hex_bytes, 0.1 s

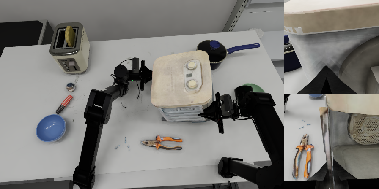R 231 700 276, -87 48 9, 12 4 99, 4. L 63 745 507, 100 -9 -4, -3 9 -100, 0. Camera 857, -2 88 47, 100 2 0

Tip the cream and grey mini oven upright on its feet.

7B17F97E17F2854810FFF8177FE83B7EE80980DFFF
